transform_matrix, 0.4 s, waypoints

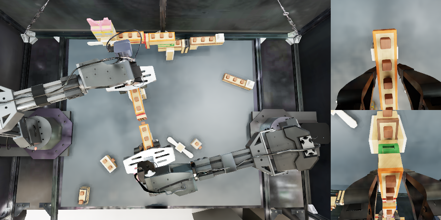R -38 46 157, 34 10 -94, -26 97 1, 31. L 158 97 174, 12 6 -99, 25 -97 -2, 31. Camera 0 0 850, 11 -2 -99, 0 -100 2
right matrix: -0.907 -0.256 0.335 -0.038 -0.236 0.967 0.099 0.046 -0.349 0.010 -0.937 0.157; gripper: 0.031
left matrix: 0.961 0.247 0.122 0.158 0.242 -0.969 0.056 0.097 0.132 -0.024 -0.991 0.174; gripper: 0.031

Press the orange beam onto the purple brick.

right matrix: -0.907 -0.254 0.334 -0.038 -0.234 0.967 0.101 0.047 -0.349 0.013 -0.937 0.158; gripper: 0.000
left matrix: 0.958 0.252 0.138 0.158 0.248 -0.968 0.044 0.101 0.145 -0.008 -0.989 0.182; gripper: 0.000
